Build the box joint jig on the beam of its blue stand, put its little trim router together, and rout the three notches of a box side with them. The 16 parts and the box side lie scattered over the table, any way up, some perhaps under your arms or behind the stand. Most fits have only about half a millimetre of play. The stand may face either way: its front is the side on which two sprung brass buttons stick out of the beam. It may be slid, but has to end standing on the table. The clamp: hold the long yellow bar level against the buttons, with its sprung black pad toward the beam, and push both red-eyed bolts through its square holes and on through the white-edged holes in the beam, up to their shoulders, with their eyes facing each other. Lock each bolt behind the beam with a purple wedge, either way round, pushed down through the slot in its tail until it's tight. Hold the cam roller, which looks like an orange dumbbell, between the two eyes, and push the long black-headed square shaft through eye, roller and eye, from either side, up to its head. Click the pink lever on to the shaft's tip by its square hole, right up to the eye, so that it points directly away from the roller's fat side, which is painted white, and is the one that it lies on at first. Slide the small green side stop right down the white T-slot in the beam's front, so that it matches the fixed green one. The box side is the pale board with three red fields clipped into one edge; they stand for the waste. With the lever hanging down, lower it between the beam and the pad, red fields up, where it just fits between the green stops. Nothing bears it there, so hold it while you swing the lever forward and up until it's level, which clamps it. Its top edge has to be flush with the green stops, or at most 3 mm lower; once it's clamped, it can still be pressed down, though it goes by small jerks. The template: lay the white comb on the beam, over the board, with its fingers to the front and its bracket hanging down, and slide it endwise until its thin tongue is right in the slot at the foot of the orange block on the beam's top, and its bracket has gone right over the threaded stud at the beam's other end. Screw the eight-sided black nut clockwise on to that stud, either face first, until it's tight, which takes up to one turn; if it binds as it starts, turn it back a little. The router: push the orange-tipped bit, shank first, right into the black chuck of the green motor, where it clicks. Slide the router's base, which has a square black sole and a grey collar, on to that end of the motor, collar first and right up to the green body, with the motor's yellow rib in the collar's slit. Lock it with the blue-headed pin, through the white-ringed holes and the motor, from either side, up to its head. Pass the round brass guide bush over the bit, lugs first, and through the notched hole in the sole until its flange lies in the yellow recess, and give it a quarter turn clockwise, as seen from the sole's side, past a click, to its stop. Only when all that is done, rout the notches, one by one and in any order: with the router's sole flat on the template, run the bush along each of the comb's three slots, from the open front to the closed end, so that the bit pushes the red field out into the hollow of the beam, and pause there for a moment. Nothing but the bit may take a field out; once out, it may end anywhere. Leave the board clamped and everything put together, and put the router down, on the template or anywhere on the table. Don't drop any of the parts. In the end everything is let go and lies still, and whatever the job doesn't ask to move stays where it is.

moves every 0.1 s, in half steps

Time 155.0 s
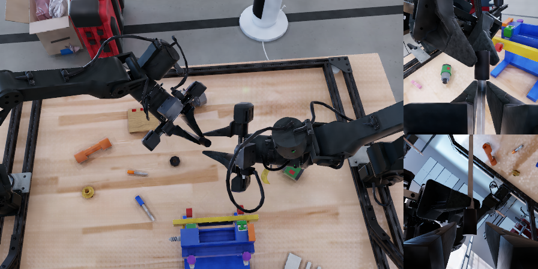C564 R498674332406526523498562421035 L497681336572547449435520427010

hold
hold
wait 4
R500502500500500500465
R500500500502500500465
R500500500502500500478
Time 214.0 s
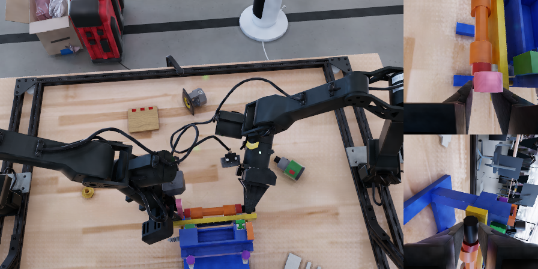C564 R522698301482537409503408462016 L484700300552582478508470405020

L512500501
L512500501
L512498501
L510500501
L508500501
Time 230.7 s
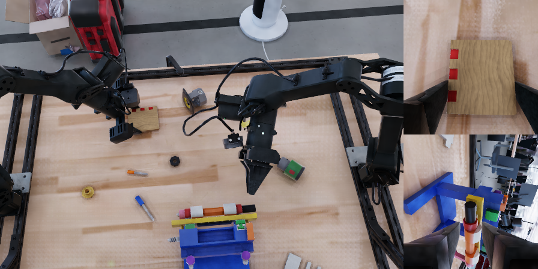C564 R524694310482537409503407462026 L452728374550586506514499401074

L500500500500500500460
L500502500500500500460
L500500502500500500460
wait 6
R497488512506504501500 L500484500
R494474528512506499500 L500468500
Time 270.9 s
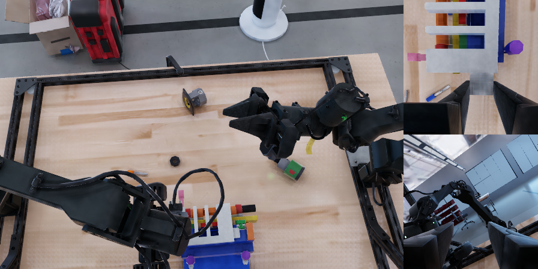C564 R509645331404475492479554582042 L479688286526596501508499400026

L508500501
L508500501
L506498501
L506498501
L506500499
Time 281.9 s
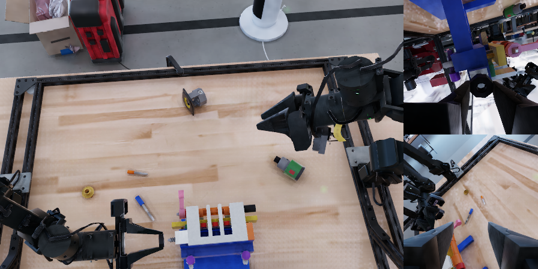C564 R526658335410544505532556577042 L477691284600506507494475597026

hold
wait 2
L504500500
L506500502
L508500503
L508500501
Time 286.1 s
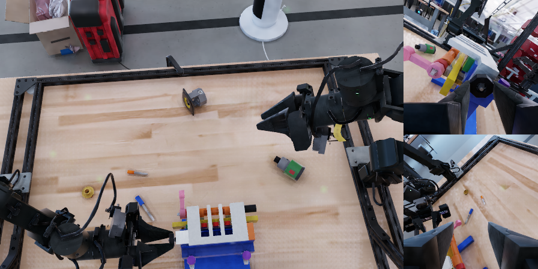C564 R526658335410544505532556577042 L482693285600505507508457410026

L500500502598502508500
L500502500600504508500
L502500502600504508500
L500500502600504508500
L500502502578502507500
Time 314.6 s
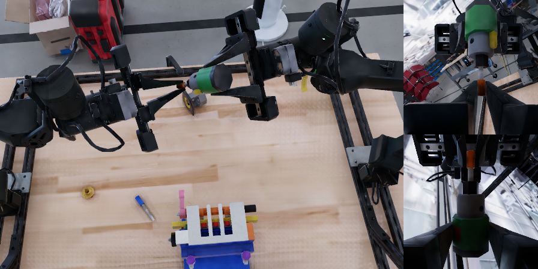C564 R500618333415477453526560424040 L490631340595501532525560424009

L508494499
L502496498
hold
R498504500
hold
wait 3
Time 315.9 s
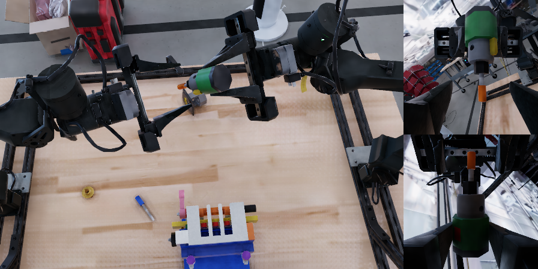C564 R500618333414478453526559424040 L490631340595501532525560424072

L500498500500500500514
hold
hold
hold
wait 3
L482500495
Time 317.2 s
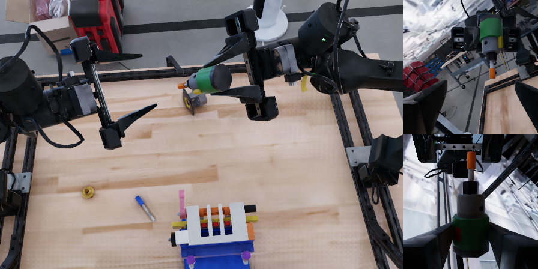C564 R500618333415478453526559424040 L473625341594506534524559423079

R498508500495498494490 L444494568474488522500
R496516500487496487490 L494554592463484529500
R494530499478492474490 L524588598459482529500
R494538499471490467490 L532600593462482527500
R494550498462488457490 L525594588464482521500
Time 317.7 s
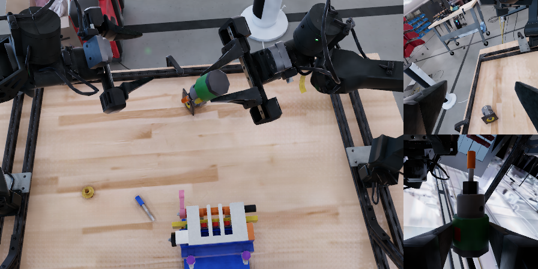C564 R499623333414485452539540417040 L472640363583537541526539412079

R496556498456488450490 L519600590462480521500
R501558494452488446490 L513604585462480519500
R503558492450490446490 L509608579462480517500
R507558491450492448490 L508614569465478513500
R509556491452494448490 L509620559467478513500
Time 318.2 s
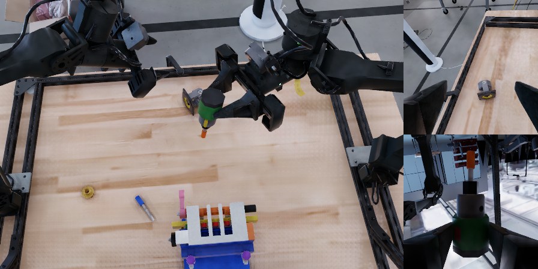C564 R500636332414501448551488415040 L474665381570560539537517408079

R513556491452496446490 L517624538471482510500
R515552489450496446490 L522628520475484508500
R517550489450498446490 L521628484479486508500
R519548488450498446490 L516628457479486508500
R519544490458500452490 L516600473488490505500
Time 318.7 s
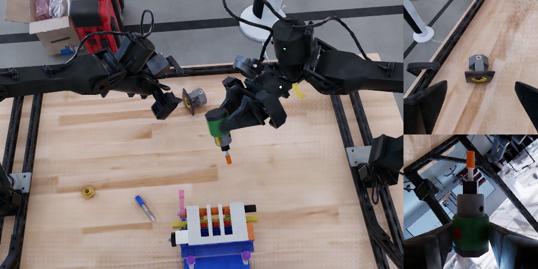C564 R504650329420518442531430436040 L479700380558575533550500413079

R517536491463500459490 L522574502
R513524493474502470490 L519544516
R510516495482502478490 L517530509
R504510496491500487490 L507514507
R502504498496500496490 L504502504
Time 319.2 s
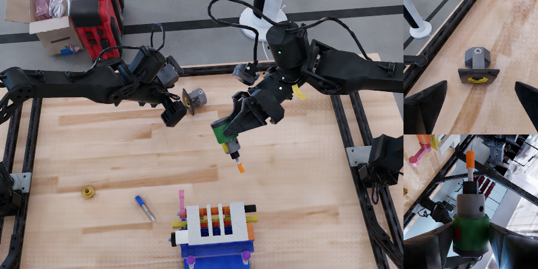C564 R507655328424523440514415449040 L482709382557575533551499414079

hold
hold
hold
hold
L504510502
L505518506
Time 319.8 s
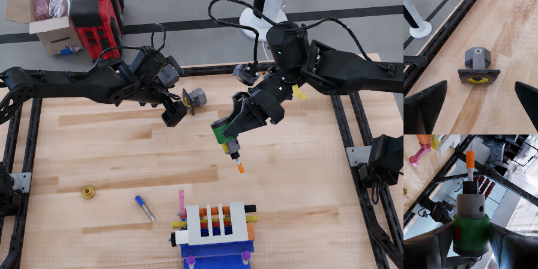C564 R507655328424523440515415449040 L483711382557575533551499414079

L513530507
L519536510
L519542512
L521540512
L517534509
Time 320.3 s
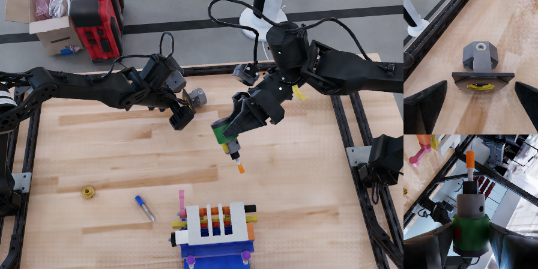C564 R507655328424523440514415449040 L486719384557575533551499414079

L511526507
L508512505
L502502502
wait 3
L502496502
hold
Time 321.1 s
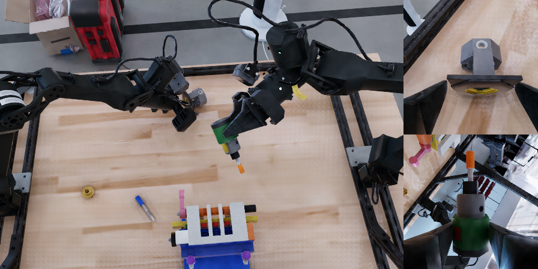C564 R507655328424523440514415449040 L488723385557575533550499414079

hold
hold
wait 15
L500500500502500500460
L500502498500500500460
L498500502500500500460
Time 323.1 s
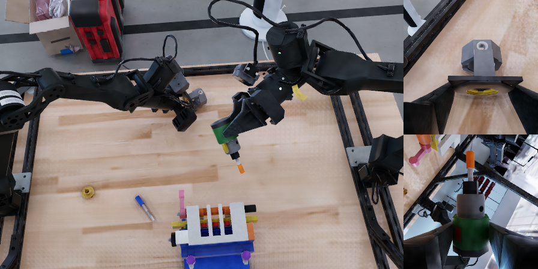C564 R507655328424523440514415449040 L488723385557575533551500414060

L500500500500500500460
L500500500500500500460
L500500500500500500460
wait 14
R498502500493500491490 L500482500
R496504498487500485490 L500464500
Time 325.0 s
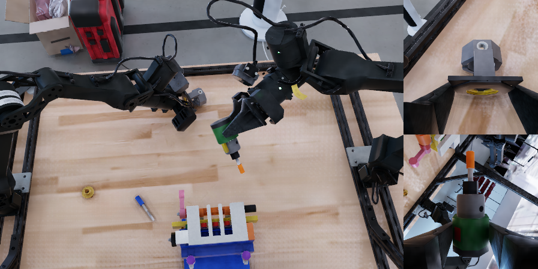C564 R507655327424524439512414451040 L488721385557575533551500414060

R490508497478502474490 L495438488492498495490
R488510495473502468490 L488424473485496491490
R486512495463504457490 L475412442469492485490
R485512493456506448490 L463410419457490480490
R485514493455508444490 L454414406451488482490
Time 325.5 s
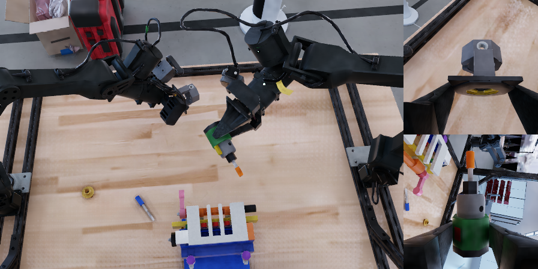C564 R504658326430530435483405475040 L483703375562575522554479419060

R487514491457508442490 L450416405451488482490
R489512491459508442490 L450418403449486486490
R489512493459510442490 L452418402449482490490
R489512493459510442490 L454416404448478498490
R489514491459510440490 L454414402450476500490
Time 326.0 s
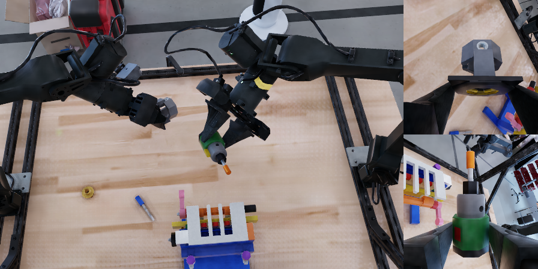C564 R501661324441537428437424513040 L471681351568573500561443445060

R489512491461512441490 L452412408453472504490
R491512489463512439490 L449412409455470508490
R491510491465512439490 L454412408455470510490
R493510491465514439490 L458410408455470510490
R493510489465514439490 L490410409457474506490
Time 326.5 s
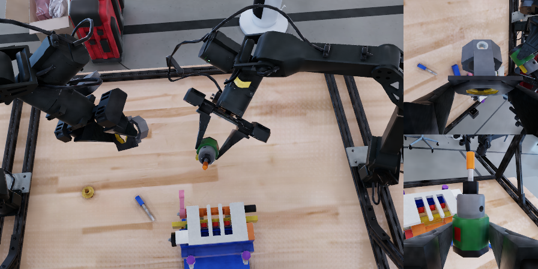C564 R499664321454540421411479541040 L460656325564575487575434492060

R493510489465514437490 L522410409460480503490
R495508490473512444490 L560424413468488499490
R495506492478510454490 L583436417472494498490
R497504494485508467490 L580458426478498498490
R498504496488506475490 L568470435482500498490
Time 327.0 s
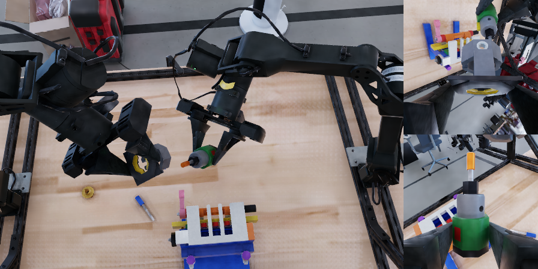C564 R498666319462541417417524550040 L475640304566571474575436515060

R498502500493502487490 L547498468488500499490
L534516499
L519518512
L508508503
hold
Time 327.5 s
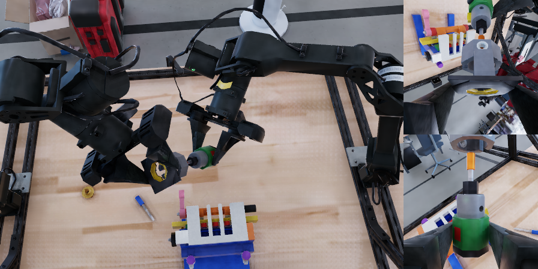C564 R498666319464540416418528549040 L481642303566570472575436517060

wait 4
L505506508496502498490
L511514517492504495490
L516520519494504498490
L517522517
L517524513
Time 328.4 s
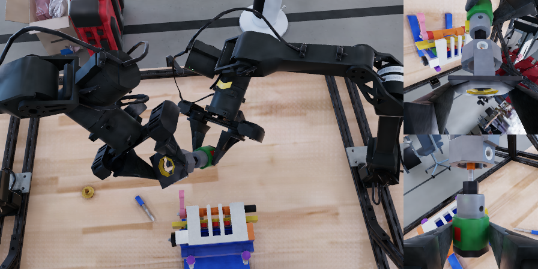C564 R498666319464540416418528549040 L485646306567567468574435518060

L519526514
L511514509
L504504502
hold
hold
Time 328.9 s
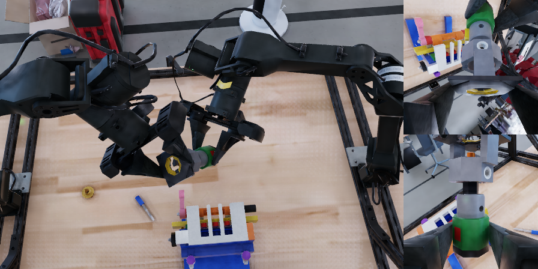C564 R498666319464540416418528549040 L487649307566567468574435518060

hold
hold
L500500502500498502490
L500496504500496502490
L502500504
L504504504
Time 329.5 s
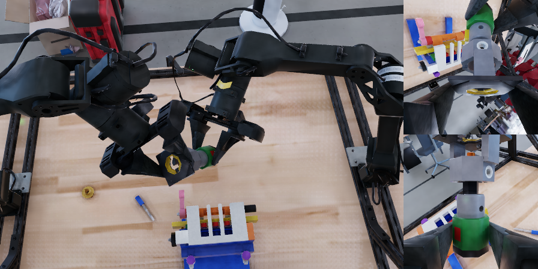C564 R498666319464540416418528549040 L487649308566568469574436519060

L506506502
L506506502
L504506504
L504506504
L504506502
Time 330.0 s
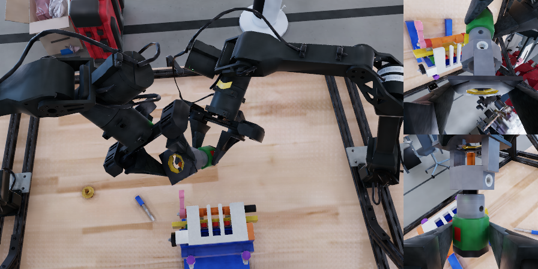C564 R498666319464540416418528549040 L488650309566568469574436520060

L504506502
L504504502
L504504504
L506506504
L504506502
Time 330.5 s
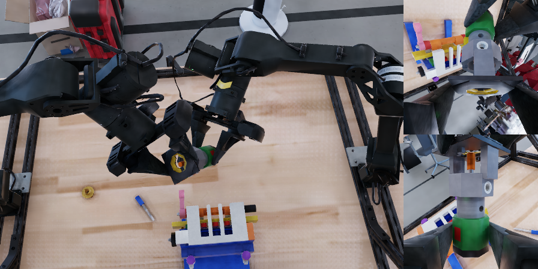C564 R498666319464540416418528549040 L489651310566568469575436520060

L504506502
L504506504
L504504504
L504504504
L502504502
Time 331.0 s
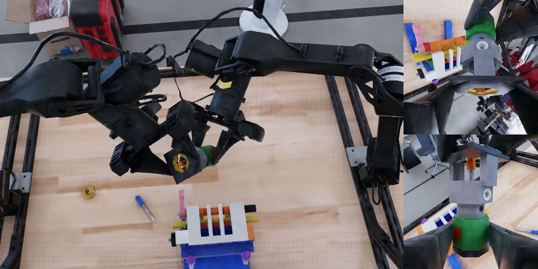C564 R498666319464540416418528549040 L490653310566568469575436520060

hold
hold
hold
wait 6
L502502502500500500508
L506506504
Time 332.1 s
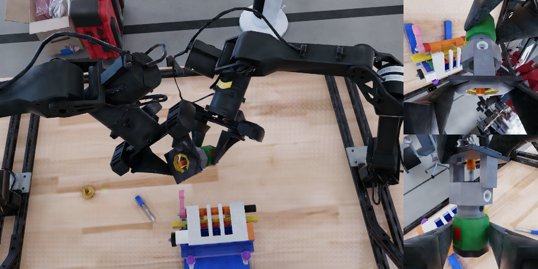C564 R498666319464540416418528549040 L490653310566568468575436520060

L505508506
L505510506
L508510505
L507512507
L507510507
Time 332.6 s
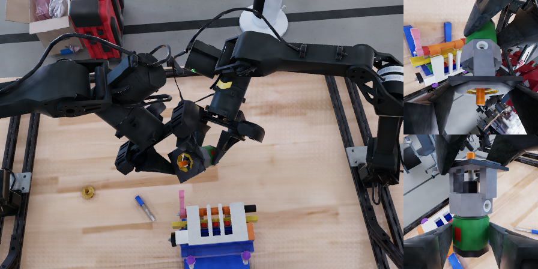C564 R498666319464540416418529549040 L491655311566568468575436520060

L508508505
L506508504
L502504502
L500504502
hold
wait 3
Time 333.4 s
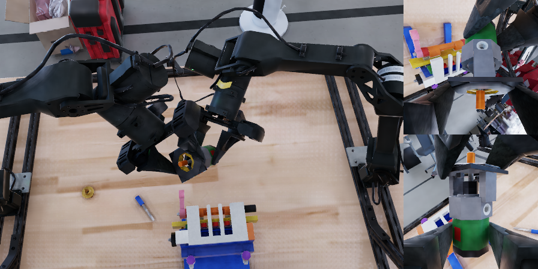C564 R498666319464540416418529549040 L492656312566568468575436519060

L502502500500500500516
L502500500500500500516
L500500498500500500510
hold
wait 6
L488488505
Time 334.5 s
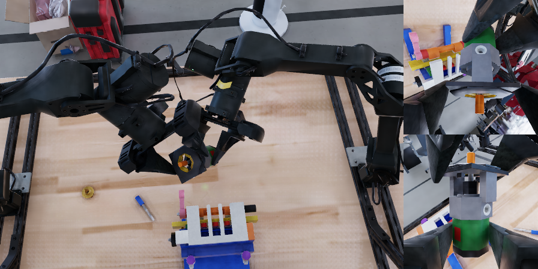C564 R498666319464540416418528549040 L492656312566568469574436520075

L473476512
L451460510506508497500
L437446509513516491500
L422442499528530478500
L410442490543540467500
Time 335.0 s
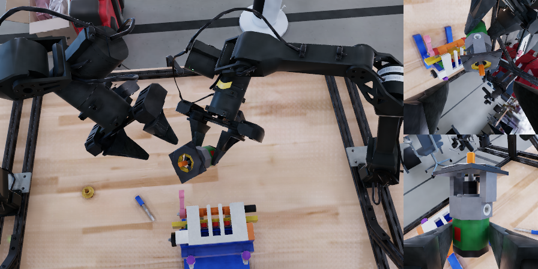C564 R498666319464540416418528549040 L477644314569565468569427500075

R503494508500504498490 L419464487551546466500
R505490514498508496490 L429484488553546470500
R510480525495516492490 L450514494554548476500
R515476535495520490490 L464528501556548481500
R520470546491526487490 L477544506557550485500
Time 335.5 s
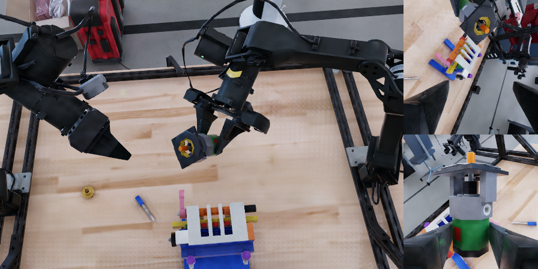C564 R501662325456540419426535557040 L463644313570564467538428442075

R526466552489532485490 L483552509557550487500
R530464553487534483490 L487564509553554490500
R532462551485534483490 L489568511551554490500
R530470545485530485490 L493578513551558492500
R527476536487526489490 L497586516549560492500
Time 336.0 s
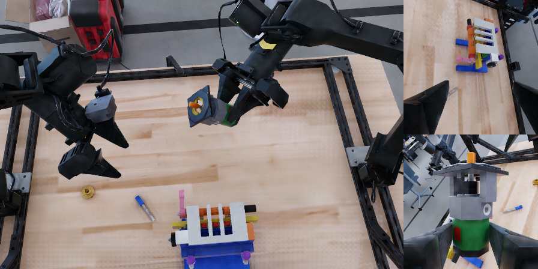C564 R508654337440538430450551570040 L460660316560573466493462408075

R520482526491520491490 L496604518545562494500
R517486517494514496490 L498616520543562496500
R509494509498508498490 L495630518536562497500
R504498504 L493636517530560499500
L481638512524560500500
